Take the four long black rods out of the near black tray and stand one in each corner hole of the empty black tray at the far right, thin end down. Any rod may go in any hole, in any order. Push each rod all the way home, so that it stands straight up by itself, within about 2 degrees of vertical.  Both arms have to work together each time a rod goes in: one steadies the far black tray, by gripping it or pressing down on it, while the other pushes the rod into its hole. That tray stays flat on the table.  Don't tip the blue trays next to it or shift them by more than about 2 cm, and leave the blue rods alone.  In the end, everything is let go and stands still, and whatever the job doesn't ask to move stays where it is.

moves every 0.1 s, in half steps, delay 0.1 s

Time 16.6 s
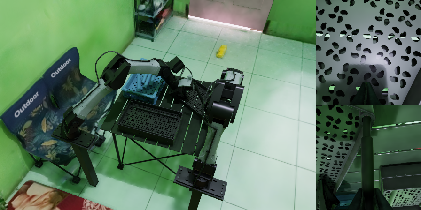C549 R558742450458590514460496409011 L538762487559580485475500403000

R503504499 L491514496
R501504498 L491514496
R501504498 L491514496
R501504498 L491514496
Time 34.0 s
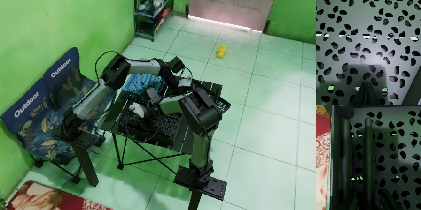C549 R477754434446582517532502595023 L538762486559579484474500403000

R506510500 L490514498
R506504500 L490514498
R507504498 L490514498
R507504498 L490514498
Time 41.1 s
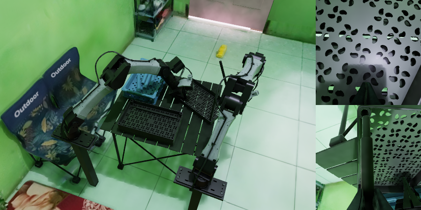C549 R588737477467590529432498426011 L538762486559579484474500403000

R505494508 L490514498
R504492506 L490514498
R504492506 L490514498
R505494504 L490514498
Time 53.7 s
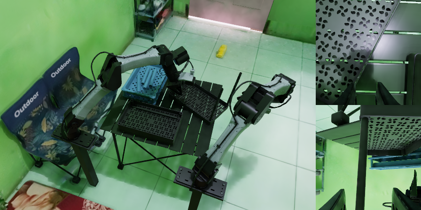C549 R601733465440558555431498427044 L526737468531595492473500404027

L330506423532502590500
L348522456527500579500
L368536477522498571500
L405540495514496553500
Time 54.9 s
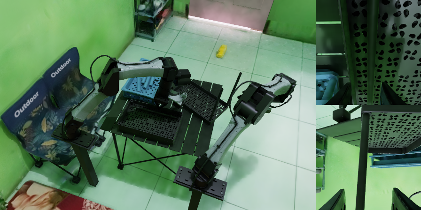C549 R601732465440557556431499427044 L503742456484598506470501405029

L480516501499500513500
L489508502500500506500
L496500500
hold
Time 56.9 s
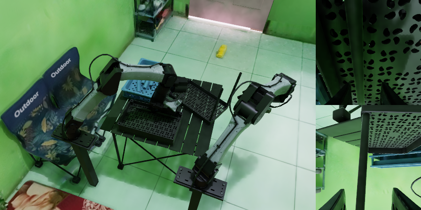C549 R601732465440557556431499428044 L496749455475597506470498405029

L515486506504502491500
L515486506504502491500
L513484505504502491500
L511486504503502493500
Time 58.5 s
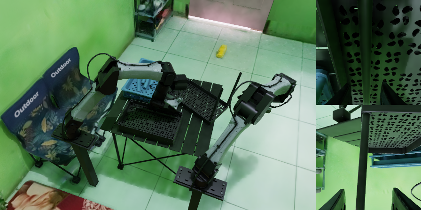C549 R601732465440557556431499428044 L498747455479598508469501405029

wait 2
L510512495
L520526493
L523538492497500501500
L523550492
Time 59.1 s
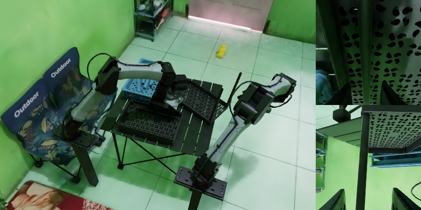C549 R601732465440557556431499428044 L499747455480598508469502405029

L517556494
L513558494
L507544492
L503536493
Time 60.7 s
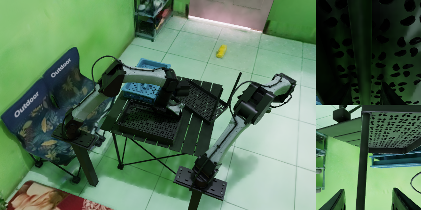C549 R601732465440557556431499428044 L501755454479597508468501405012

L499498502500498500489
L500498500500500500491
L500498500500500500491
L500498500500500500491
R496494499503496493500 L500498500
R493486495505492487500
R484468487511480472500 L499480502
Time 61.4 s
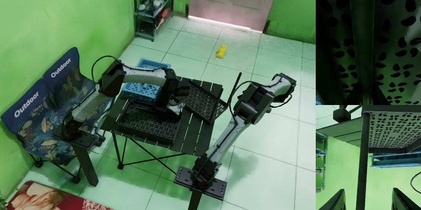C549 R601733465440557556431499427044 L501755454479597508468501405010

R474452479517470457500 L499462502
R463432473521458441493 L500434500
R453420471522450431493 L496416499500500500491
R450426474521446429491 L506404496501488487491
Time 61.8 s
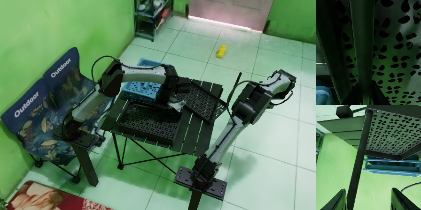C549 R599725463446565554445521419038 L503747455483598509468503405011

R451440472517444427495 L512402492500478477491
R456454474515444429493 L532394489497466458491
R461460479513442428495 L554372489493458440491
R466462487512442425492 L578354498486456420491
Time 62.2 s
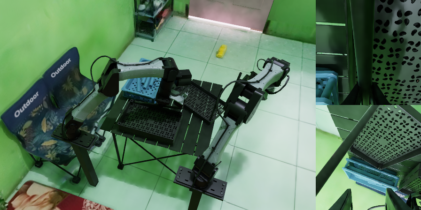C549 R592716461456576548478543412030 L507737454492599507481506402010

R471460493513442423494 L598352508482458409491
R473458503513444421492 L609368527475468404491
R479456511515444418495 L616388543473478404491
R482458525517444418491 L620410566476494403491
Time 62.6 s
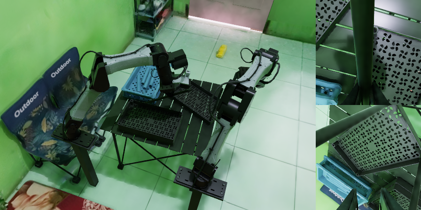C549 R585711462470586541517548414021 L519720457531595500502500400011

R484458537519446417493 L626416579481506398491
R480466550519446417491 L621416598498520394491
R476468562522446416494 L614412611513530389491
R464486572523444419489 L596412619534538391491
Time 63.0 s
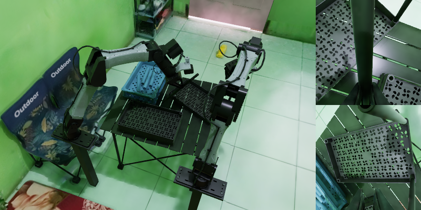C549 R579708469488590542556541428008 L532721472563577492502489401011

R454504579523442423492 L583412622553540392491
R442536578521440429500 L568424617568538402491
R434558577523438434500 L558446610577534412491
R432580555521440441500 L547464589576526426491
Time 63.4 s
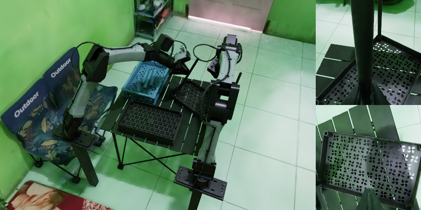C549 R565718478499590543586523454000 L541717492589546495489511401011

R433586540521442450500 L538470573571518438491
R444584517522448459500 L528478545557512451491
R449578504522450466500 L520488527546510460491
R462566498521460474500 L510498513533508470491
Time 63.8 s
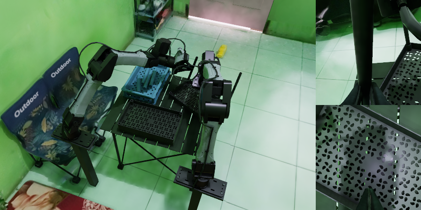C549 R553741476500592540598508481000 L545721501596529499488536407010

R473554504523466479500 L503506508524506477491
R487540516524478483500 L500496506517504483491
R497532525524486488500 L500484506517504485491
R501522530521492489500 L499476508514504486491
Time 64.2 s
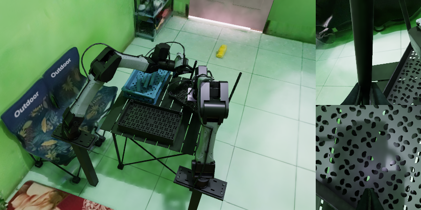C549 R549753473499591542600504494000 L546725502597525499489540409011

R501526526518496492500 L498476506514504486491
R501536520512496492500 L498480506513504488491
R499542513509496493500 L498480506513502490491
R500538511507498492500 L498486506510502491491
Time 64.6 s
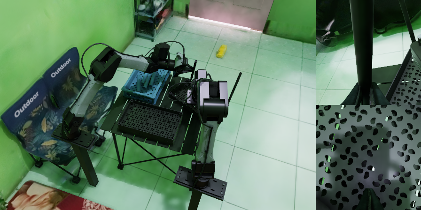C549 R549758475499589546600503495000 L546723502597522499489543411011

R500534511509498493500 L499490504507502494491
R501524509507498494500 L499494502
R500518504505498493500
R501516498502498494500
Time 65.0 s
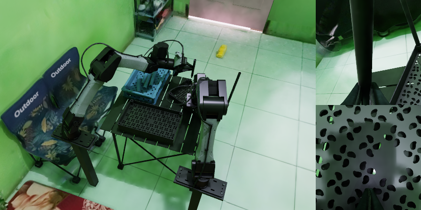C549 R549762475500588547600503495000 L546722503598519499490547412011

R499518491498498495500
R499518491498498495500 L500504500
R499516491498498495500 L500504500
R499516491498498495500 L500504500
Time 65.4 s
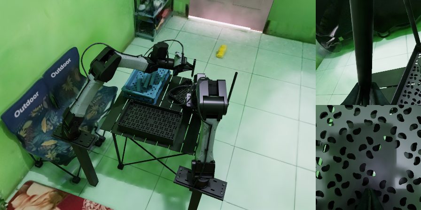C549 R549762475500588547600503495000 L546721503598519499490547412011

R499518491498498495500 L500504500
R499518491498498495500
R499516491498498495500
R500516489498498495500
R501516487495498496500
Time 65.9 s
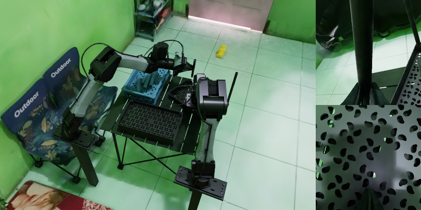C549 R549762476500587548600502496000 L546722503598519499490547412011

R501516487495498496500
R501516486493498497500
R501516486493500497500
R501516486494500500500
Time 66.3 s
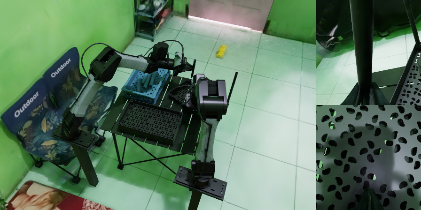C549 R549762476501587549600501497000 L546722503598520499490546412011

R501516486494500500500
R501516486494500500500
R500516483492500499500
R500516483492500499500
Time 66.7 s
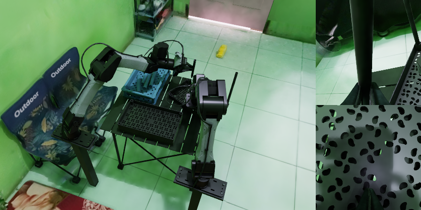C549 R549762476501587550600501497000 L546722502598520499489546412011

R500516483491500501500 L491504501
R500516483491500501500 L482508502
R500516483491500501500 L477510504501500496491
R500516483491500501500 L476498508504500495491
R500516483491500501500 L482484508505498493491
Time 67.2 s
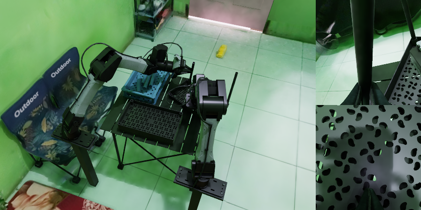C549 R549762476501587550600500497000 L544726502598521498488545412010

R500516483491500501500 L486484508
R500516483491500501500 L488484508
R500516483491500501500 L488482508
R500516483491500501500 L488482508
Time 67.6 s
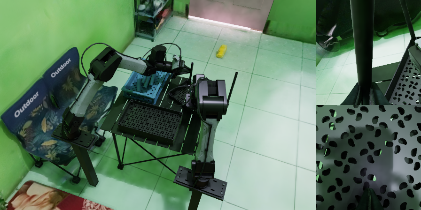C549 R549762476501587550600500497000 L544726502598519498489547412011

R500516483491500501500 L488482508
R502516484491500501500 L491482507
R500516483491500501500 L493484506
R500516483491500501500 L498484499
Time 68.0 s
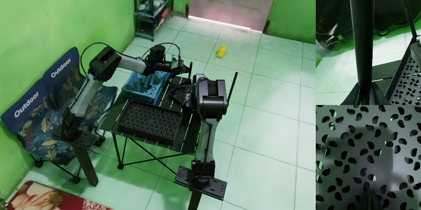C549 R549762476501587550600500497000 L542726504598519499490547412011

R500516483491502501500 L501484496
R501516486493502502500 L502486494
R500516483491500501500 L504486495
R500516483491500501500 L504486495
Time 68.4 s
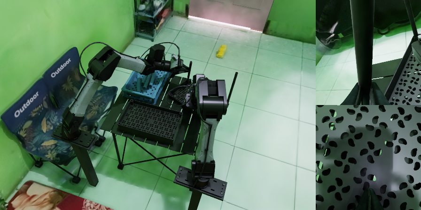C549 R549762476501587550600500497000 L542726504598520500490546412011

R500516483491502501500 L504488495
R500516483491500501500 L503490497
R500516483491502501500 L503492497
R500516483491502501500 L503494499
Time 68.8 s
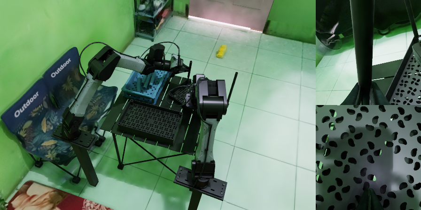C549 R549762476501587550600500497000 L542725504598520500491546412011

R500516483491500501500 L502494501
R502516484491500501500 L502494501
R500516483491502501500 L502494501
R500516483491500501500 L502494501
R500516483491500501500 L502496501
R500516483491502501500
R500516483491502501500
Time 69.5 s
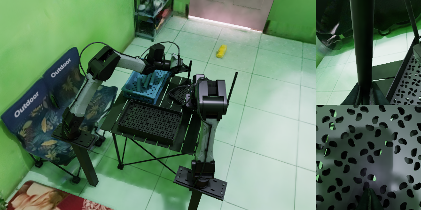C549 R549762476501587550600500497000 L542725504598519500491547412011

R502516484491502501500
R501514486493502502500
R499514485493500502500 L503500497
R500516483491500501500 L505500493
R500516483491502501500 L504500495
R500516483491500501500 L504502495
R500516483491502501500 L504502495
R500516483491502501500 L504502495
R500516483491500501500 L504502495
R502516484491502501500 L504502495
R500516483491502501500 L504502495
R500516483491502501500 L503502497
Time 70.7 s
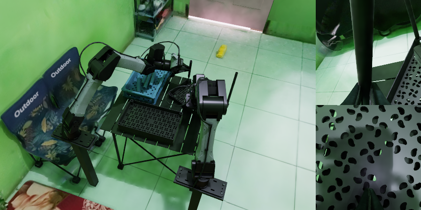C549 R549762476501587550600500497000 L542724503598519500491547412011

R500516483491502501500
R500516483491500501500
R502516484493502502500
R502516484493502502500
R500516483491500501500
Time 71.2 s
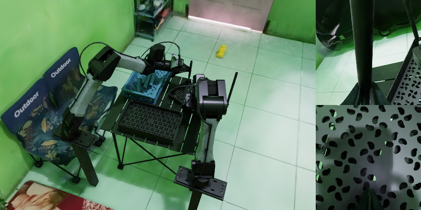C549 R549762476501587550600500497000 L542724503598519500491547412011

R500516483491500501500
R500516483491502501500
R500516483491502501500 L499506502
R500516483491502501500 L497510501497502501491
R500516483491500501500 L497516501
R500516483491502501500 L497522501497502503491
R500516483491502501500 L497526501
R500516483491502501500 L498530499496502505491
R500516483491502501500 L498530499496502505491
R500516483491502501500 L497530497496502505491
R500516483491502501500 L497530497
R500516483491500501500 L497530497496502505491
R500516483491502501500 L497530497496502505491
R500516483491500501500 L497530497496502505491
R500516483491500501500 L497530497
R500516483491502501500 L497528497
R500516483491502501500 L497528497
R500516483491502501500 L497528497
R500516483491500501500 L499524497
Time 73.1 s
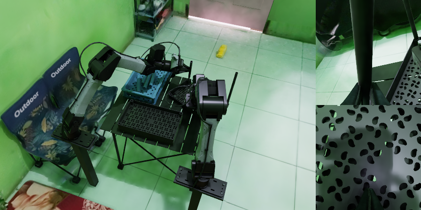C549 R549762476502587550600500497000 L542726503598519499490546412011

R500516483491500501500 L498514499
R500516483491500501500 L500508500
R501514486493500502500 L500506500
R501514486493500502500 L500506500
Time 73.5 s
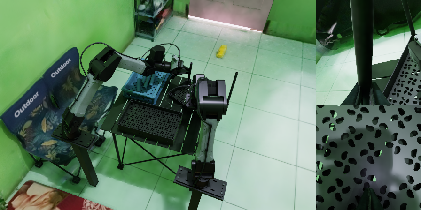C549 R549762476502587550600500497000 L542727503598520499490546412011

R501514486493500502500 L500504500
R501514486493500502500 L500504500
R499514485493500502500 L500504500
R501514486493500502500 L500504500
R501514486493500502500 L500504500
R501512486493500502500 L500504500
R501512486493500502500 L500504500
R501514486493500502500 L500504500
R501514486493500502500 L500506500497498503491
R501514486493500502500 L500506500492498503491
R501514486493500502500 L501506509486498503491
R501512486493500502500 L502504516477498504491
R501512486493500502500 L504502527466500506491
R499514485493500502500 L506500530458502508491
R499514485493500502500 L503502537454502508491
R499514485493500502500 L501506541450500508491
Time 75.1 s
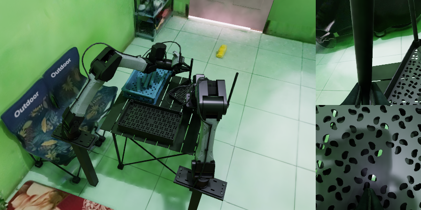C549 R549762477503586550600499496000 L543725507598520496489533406011

R499512485493500502500 L500510543450500508491
R499512487493500502500 L500516543451500509491
R497512486492500503500 L500520539456498509491
R498512484492500503500 L501524535460498510491
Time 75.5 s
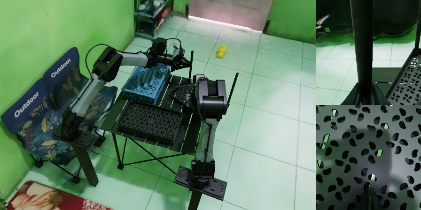C549 R549762477503586550600499496000 L544725514598520491488513402011

R498512484492500503500 L501528526469498509491
R497512486492500503500 L500528517476498508491
R497512486492500503500 L496522509483500506491
R497514486493500502500 L494512504487500506491
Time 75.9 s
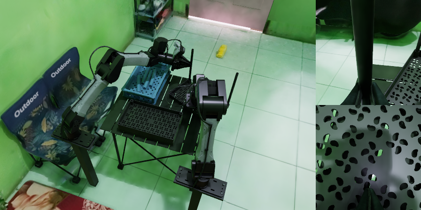C549 R549762477503586550600499496000 L545728517597521490489502401010

R497512486493500502500 L497506503490500505491
R499512485493500502500 L497498501493500502491
R499512485493500502500 L497498501493500502491
R499512485493500502500 L497498501493500502491
R499512487493500502500 L497498501493500502491
R499512485493500502500 L497498501493500502491
R499512487493500502500 L497500501493500502491
